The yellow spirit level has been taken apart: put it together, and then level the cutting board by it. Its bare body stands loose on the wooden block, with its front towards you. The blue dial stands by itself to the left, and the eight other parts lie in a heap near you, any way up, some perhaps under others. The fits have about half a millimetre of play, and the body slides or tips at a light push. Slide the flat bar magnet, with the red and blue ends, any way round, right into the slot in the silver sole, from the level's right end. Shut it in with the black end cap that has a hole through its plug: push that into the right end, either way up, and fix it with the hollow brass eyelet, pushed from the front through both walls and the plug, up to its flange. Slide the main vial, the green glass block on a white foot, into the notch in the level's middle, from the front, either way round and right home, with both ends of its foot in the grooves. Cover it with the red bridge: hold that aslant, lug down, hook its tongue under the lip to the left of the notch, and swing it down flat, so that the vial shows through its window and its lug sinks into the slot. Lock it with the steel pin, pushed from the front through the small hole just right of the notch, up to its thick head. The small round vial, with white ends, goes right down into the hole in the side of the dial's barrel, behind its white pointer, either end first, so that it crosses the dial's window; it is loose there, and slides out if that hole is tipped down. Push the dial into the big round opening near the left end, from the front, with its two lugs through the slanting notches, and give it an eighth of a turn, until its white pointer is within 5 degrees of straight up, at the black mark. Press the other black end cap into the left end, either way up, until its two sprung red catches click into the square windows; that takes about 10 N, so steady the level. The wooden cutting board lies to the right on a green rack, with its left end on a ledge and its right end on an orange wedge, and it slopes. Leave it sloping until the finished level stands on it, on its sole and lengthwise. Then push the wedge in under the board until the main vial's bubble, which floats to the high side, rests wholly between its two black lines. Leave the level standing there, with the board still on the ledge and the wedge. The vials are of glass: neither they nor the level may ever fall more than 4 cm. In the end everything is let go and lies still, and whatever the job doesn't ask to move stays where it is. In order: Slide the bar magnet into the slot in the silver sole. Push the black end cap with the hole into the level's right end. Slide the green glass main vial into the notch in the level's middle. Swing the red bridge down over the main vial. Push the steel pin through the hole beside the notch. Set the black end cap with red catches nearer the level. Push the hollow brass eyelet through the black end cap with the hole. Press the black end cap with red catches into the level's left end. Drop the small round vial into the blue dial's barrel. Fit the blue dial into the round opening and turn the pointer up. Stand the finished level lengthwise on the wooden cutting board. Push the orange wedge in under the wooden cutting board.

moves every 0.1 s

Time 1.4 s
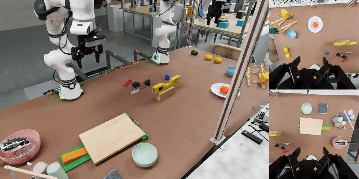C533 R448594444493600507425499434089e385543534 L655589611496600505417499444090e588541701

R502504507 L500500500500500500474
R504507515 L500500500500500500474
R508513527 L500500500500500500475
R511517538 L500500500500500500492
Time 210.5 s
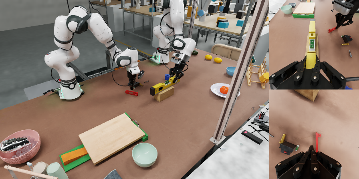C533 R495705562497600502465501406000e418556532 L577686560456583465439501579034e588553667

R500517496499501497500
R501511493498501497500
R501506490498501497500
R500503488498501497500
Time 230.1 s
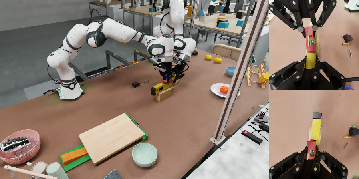C533 R563676546506600506428500569032e442579536 L578687561457583465438501578034e588553667

R502501500 L496499500
R502500499 L496499500
R502500499 L496499500
R502500499 L496499500
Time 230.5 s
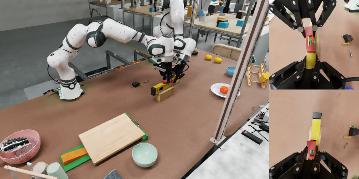C533 R563676546506600506428500569032e442579536 L578687561457583465438501578034e588553667

R502500499 L496499500
R502500500 L496499500
R502500500 L496499500
R502500499 L496499500
R502500499 L496499500
R502500500 L496499500
R502500500 L496499500
R502500500 L496499500
R502500500 L496499500
R502500500 L496499500
R502500500 L496499500
R502500500 L496499500
R502500500 L496499500
R501500500 L496499500
R500500500 L496499500
R498500500499500501490 L496499500
R496500500 L496499500
R495501500 L496499500
R494502500498499502490 L496499500
R494502500 L496499500
R495502501 L496499500
R496502502 L496499500
R498502504 L496499500
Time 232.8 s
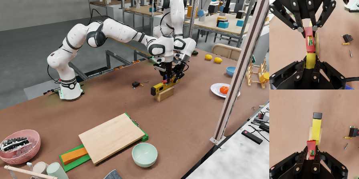C533 R563676546506600505428501569032e442580537 L578687561457583465438501578034e588553667

R498502504 L496499500
R499502505 L496499499
R499502505 L496499499
R499503505 L496499499
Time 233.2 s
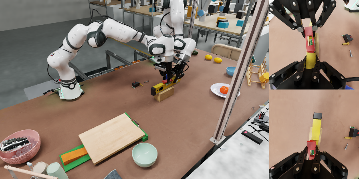C533 R563676546505600504427501569032e443580537 L578687561457583465438501578034e588553667

R499503505 L496499499
R499503505 L496499499
R499503505 L496499499
R499503505 L496499499
R499503505 L496499499
R499503505 L496499499
R499502505 L496499499
R499502505 L496499499
R499502505 L496499499
R499502505 L496499499
R499502505 L496499499
R499502505 L496499499
R499502505 L496499499
R499502504 L496499499
R499501504 L496499499
R498500503499500502490 L496499499
R497498501498500503490 L496499499
R496497500497501503490 L496499499
R496496499497501504490 L497499499
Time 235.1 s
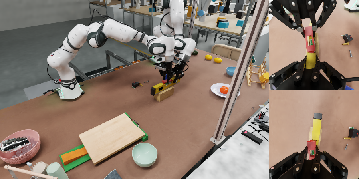C533 R563676546503600502427501569032e443581538 L578687561457583465438501579034e588553667

R496496498497501503490 L498499499
R496496497498501503490
R497496498498500502490
R496497498498499502490
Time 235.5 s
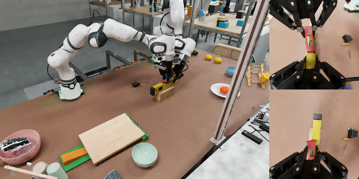C533 R562676546501600501427500569032e444581539 L577687561457583465439501579034e588553667

R496497499
R496497499499498502490
R496497499
R496497499
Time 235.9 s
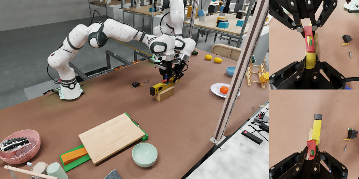C533 R562675546501600500427501568032e444581539 L577687561457583465439501579034e587553667

R496497499
R496497499
R497498499
R497498500 L502500500
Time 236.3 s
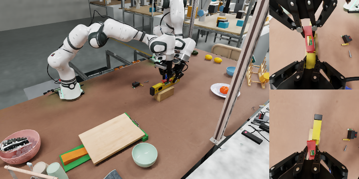C533 R562675546500600500427500568032e444581539 L576686561456583465439501579034e587553667

R498499500 L503500500
R498499500 L503501500
R498499501 L503501500
R498500501 L503501500
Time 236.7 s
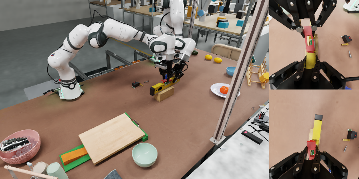C533 R562675546500600499426500568032e444581539 L576686561456583465439501579034e587553667

R498500501 L503501500
R498500501 L503501500
R498500501 L503501500
R498500501 L503501500
R498500501 L503501500
R498500501 L503501500
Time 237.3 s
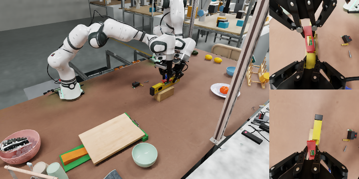C533 R562675546500600499426500567032e444581539 L576686561456583465439501579034e587553667

R498500501 L503501500
R498500500 L503501500
L503501500
L503501500
L503501500
L503501500
L503501500
L503501500
L503501500
L503501500
L503501500
R499501500500501500490 L503501500
R500502501 L502501500
R501502502500502499490 L502501500
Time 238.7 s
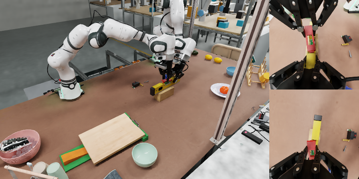C533 R562675546500600500426500567032e444581539 L577686560456583465439501579034e588553667

R502503504
R503504505500503499490
R504504505500504499490
R505504506500504499490
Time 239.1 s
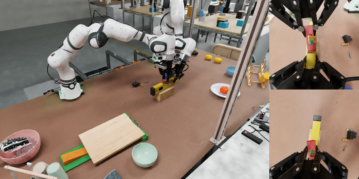C533 R562675546500600500426500568032e444581539 L577686560456583465438501579034e588553667

R506504506500504499490
R506504506500504499490
R506504506500503499490
R506504506500503499490
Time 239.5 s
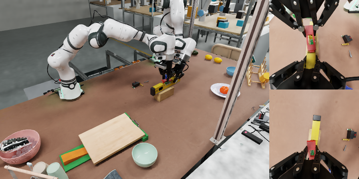C533 R562675546500600500427500568032e444582539 L577686560456583465438501579034e588553667

R506504506500503499490
R506504506500503499490
R506504505
R505503503
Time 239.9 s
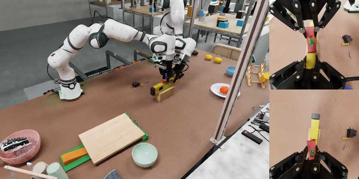C533 R562676548500600500428500570032e444582539 L578686561456583465438501579034e588553667

R504502501
R503501500 L498500499
R503501500 L497500499
R502501500 L497500499
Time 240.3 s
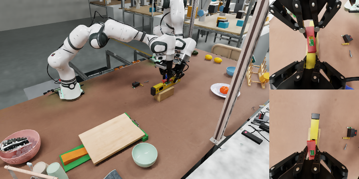C533 R563676548500600500429500570032e445583540 L578687561457583465438501579034e588553667

R502501500 L497500499
R502501500 L497499499
R502501499 L497499499
R502500499 L497499499
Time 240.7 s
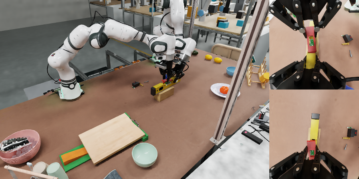C533 R563676548500600500429500570032e445583540 L578687561457583465438501579034e588553667

R502500500 L497499499
R502500500 L497499499
L497499499
L497499499
L497499499
L497499499
L497499499
L497499499
L497499499
L497499499
L497499499
L497499499
L497499499
L497499499
L497499499
L497500499
R501500501 L497500499
R501500500 L497500499
R501501499 L497500499
R501501497 L497500499
R502501496 L497500499
R502501495 L497500499
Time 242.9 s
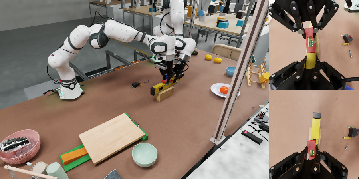C533 R563676547501600499429501570032e445583540 L578687560457583465438502579034e588553667

R501501495 L498500500
R502499495
R502498495
R502498496500501500490
R502498497
R502498499500503500490
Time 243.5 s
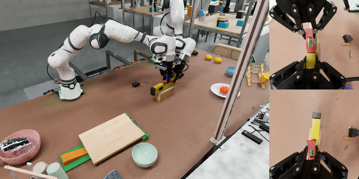C533 R563677547500600499429501571032e445583540 L578686560457583465438502579034e588553667

R501498500500504499490
R501498501501505499490
R501498502501505499490
R501498503501505499490 L498500501
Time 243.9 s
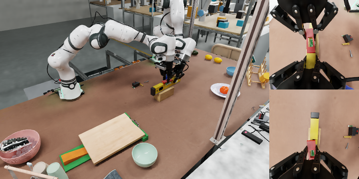C533 R563677547500600500432500573032e445583540 L578686560457583465438502579034e588553667

R500498504501505499490 L498500501
R500498505501505499490 L497500501
R500498504501504499490 L497500501
R500498504501503498490 L497500501
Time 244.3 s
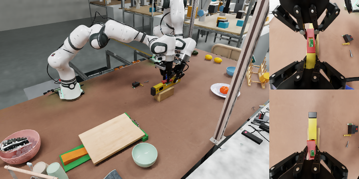C533 R563677548500600500435500576032e445583540 L578687560457583465438502579034e588553667

R500497503 L497500501
R500497503 L497500501
R501497503 L497500501
R501497503 L497500501
R501497503 L497500501
R501497503 L497500501
R501497503 L497500501
R501497503 L497500501
R501497503 L497500501
R501497503 L497500501
R501497502 L497500501
R501497502 L496500501
R501497502 L496500501
R501497503 L496500501
R501497503 L497500501
R501497502 L497500501
R501498502500500497490 L496500501
R500499501499499496490 L497500501
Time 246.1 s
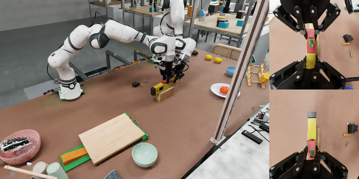C533 R563678548500600500436500577032e445583540 L578687560457583465438502579034e588553667

R500500500497499494490 L496499501
R500500500497498493490 L496499500
R500501500498498492490 L496499500
R500502500499499492490 L496499500
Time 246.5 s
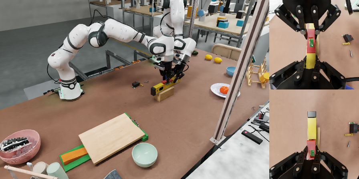C533 R563678548504600499436503577032e444581540 L578687561457583465438502579034e588553667

R500502500499499493490e490483504 L496499500
R499502500500500494490e492487504 L496499500
R499502500500501496490 L496499500
R499502501500501497490 L496499500
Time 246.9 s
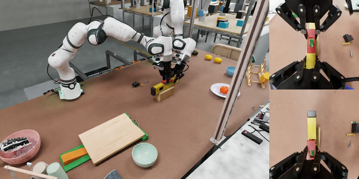C533 R563678548507600498436506577032e442578541 L578687560457583465438502579034e588553667

R498502501501502497490 L496499500
R498502501501502497490 L496499500
R498502501501503498490 L496499500
R498502501501503498490 L496499500
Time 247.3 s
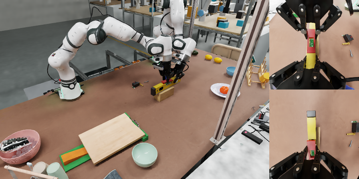C533 R563678548508600498437507577032e442578542 L578687560457583465438502579034e588553667

R498502502501504498490 L496499500
R497502502501504498490e496493509 L496499500
R497502502501504498490e496493510 L496499500
R497502501500503498490 L496499500
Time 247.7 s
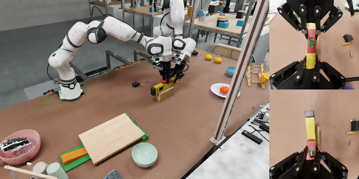C533 R563678549508600498440507579032e442577543 L578687560457583465438502579034e588553667

R497502501500502498490 L496499501
R497502502501503498490 L496499501
R497502502502503498490 L496499501
R497503502502503498490 L496499501
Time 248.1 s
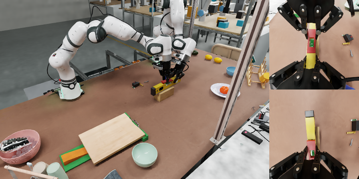C533 R563678549508600497440507580032e442577544 L578687560457583465438502579034e588553667

R497503501503503498490 L496499501
R497503501504502498490 L496499501
R497504501505501498490e496494502 L496499501
R498505501506500497490e496494500 L496499501
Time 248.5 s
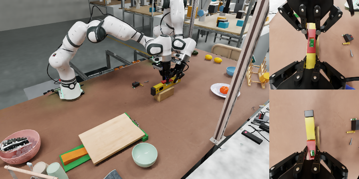C533 R563678549509600499441506580032e441577544 L578687560458583464439502579034e588553667

R498505500507499497490 L496499501
R498505500506499497490 L496499501
R498506500507498496490 L495499501
R498507500507498495490 L496499501
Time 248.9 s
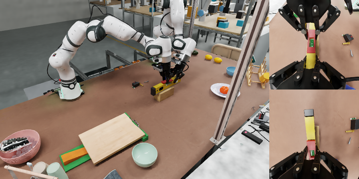C533 R563679548510599504440503580032e441576544 L578687560458583464439502579034e588553667

R498507500508498495490 L496499501
R498508500507498495490 L496499501
R498509500507498495490 L496499501
R498509500506498496490 L495499501
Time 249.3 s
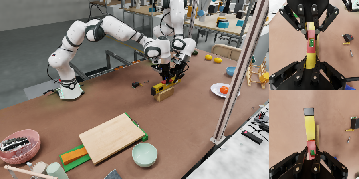C533 R563679548514599509440501580032e440575542 L578687560458583464439502579034e588553667

R498509500505498497490 L495499501
R497509500504498497490 L496499501
R497508500503498498490 L495499501
R497508500503499498490 L495499501
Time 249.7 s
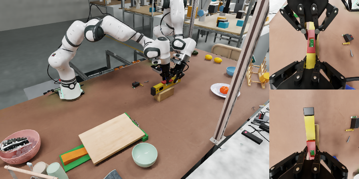C533 R563679549515598510440501580032e439574541 L578687560458583464439502579034e588553667

R497508500503499498490 L495499501
R497508500503499498490 L496499501
R497508500502499498490 L495499501
R497508500502499498490 L495499501
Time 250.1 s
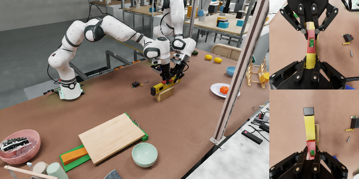C533 R563679549515598510440501580032e439574541 L578687560458583464439502579034e588553667

R497508500502499499490 L495499501
R497508500502499499490 L495499501
R497508500502499499490 L495499501
R497508500502499499490 L495499501
R497508500502499499490 L495499501
R497508500502499499490 L495499501
R497507499502499499529 L496499501
R497505499502499499529 L495499501
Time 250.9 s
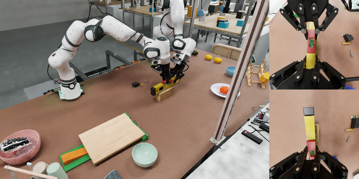C533 R563679549516598510440501580035e439574541 L578687560457583465439502579034e588553667

R498503499501500500529 L495499501
R495500499500500501523 L497499501
R492497499500500502510 L504501503
R491493499 L510502504501497501490
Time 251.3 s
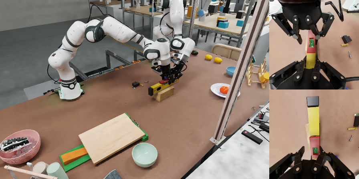C533 R565681548518598510441502581061e440575541 L574686560456583465440502580034e587553667

R491492499498499503500 L511502504
R491492500497499503500 L511502504
R492494500491499503500 L510502503
R492497500485498503500 L508502503
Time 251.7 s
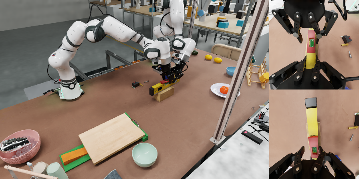C533 R566680549518598507441505581062e440575543 L576686560456583465439501579034e588553667

R493500500479498502500 L505502503
R494502501477498502500 L502501502
R494501499481498501500
R495502495483499500500e497498528
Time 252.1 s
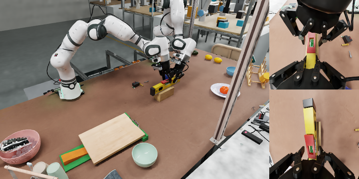C533 R567681553519598489440520578062e441576551 L577687560456582465438500578034e588553667

R496503489484500498500e496498527
R496502486484500497500
R494503488486500497500
R491503489489500498500
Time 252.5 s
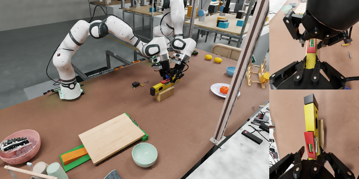C533 R569683553525594477442534574062e441578559 L577687560456582465438500578034e588553667

R488501487492500500500
R487499485495500501500e492491508
R486497485496500502500e492490506
R485497486497500503500
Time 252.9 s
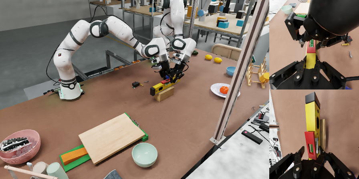C533 R570683552527592472443539572062e441578561 L577687560456583465438501579034e588553667

R484498490499501503500
R484499491500501504500
R485498491500501503500
R487496494
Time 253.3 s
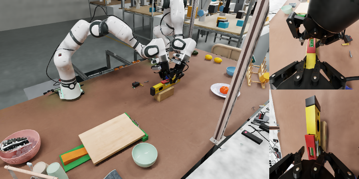C533 R568684550526592471443539572062e441578562 L577687561456583465438501579034e588553667

R489494498
R492494501
R495496502
R498499501
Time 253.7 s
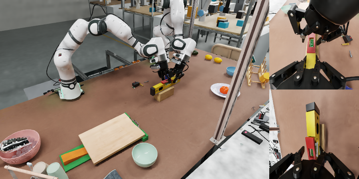C533 R566682550525593471443538573062e439575561 L577687561456583465438501579034e588553667

hold
R502503499
R503503499
R503502499
R503502499
R504502500
R503502500
R503502500
R504502500
R504501500
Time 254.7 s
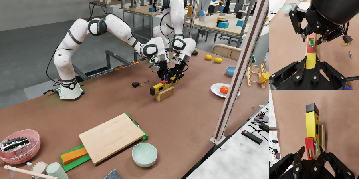C533 R565683550524593471442538572062e439575562 L577687561456583465438501579034e588553667

R504500500
R504500500
R503500500
R502500500
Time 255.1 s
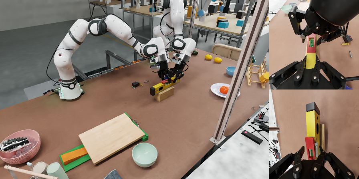C533 R566683550524593471442538572062e439576562 L577687561456583465438501579034e588553667

hold
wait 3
R500500499
R501500498
R503500496
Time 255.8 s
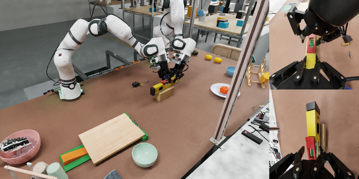C533 R566683549525592471442538572062e440576562 L577687561456583465438501579034e588553667

R505501495501500501500
R506501494e503507508
R507501494e503508510
R507501494
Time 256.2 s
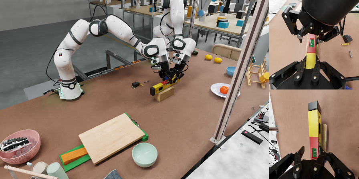C533 R567683548523593473442536573062e440577562 L577687561456583465438501579034e588553667

R507500496
R506500496
R506500495e501506510
R504499497e499504512
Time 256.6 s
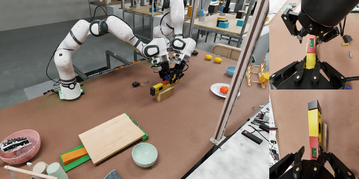C533 R568683548523594474442535573062e441578564 L577687561456583465438501579034e588553667

R502499499
R500499501
R498499503
R496499505
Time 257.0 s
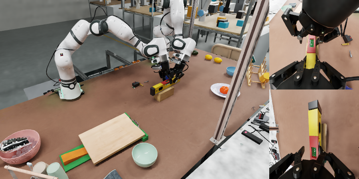C533 R568683548523593472441536573062e440579567 L577687561456583465438501579034e588553667

R495499505e494497514
R494499505e493497516
R494500504
R494501502
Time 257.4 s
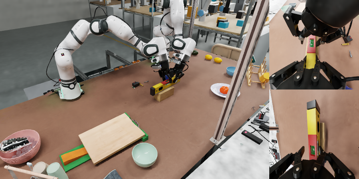C533 R567682550523593472442536573062e440579569 L577687561456583465438501579034e588553667

R495502500
R496502497
R496501497
R496501497
